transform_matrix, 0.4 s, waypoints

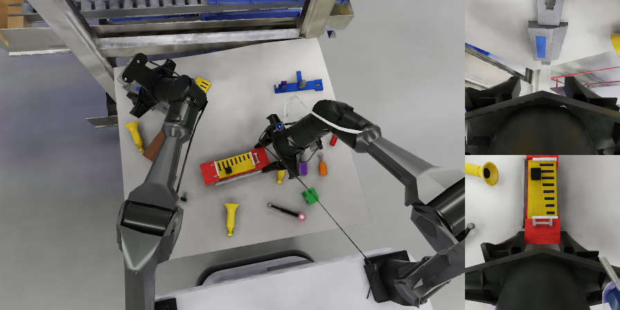R 341 -38 22, -6 55 -84, 99 10 0, 50. L 574 238 69, 56 56 -61, -74 67 -7, 59. Camera 161 84 750, 27 -6 -96, -19 -98 1
right matrix: -0.085 0.995 -0.061 0.341 0.832 0.104 0.545 -0.038 0.548 -0.005 -0.836 0.022; gripper: 0.050
left matrix: -0.374 -0.742 0.557 0.574 -0.493 0.667 0.559 0.238 -0.786 -0.066 -0.615 0.069; gripper: 0.059

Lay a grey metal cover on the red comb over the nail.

right matrix: -0.086 0.994 -0.062 0.341 0.832 0.106 0.545 -0.038 0.549 -0.005 -0.836 0.022; gripper: 0.007
left matrix: -0.442 -0.737 0.511 0.578 -0.483 0.676 0.556 0.244 -0.756 -0.001 -0.655 0.016
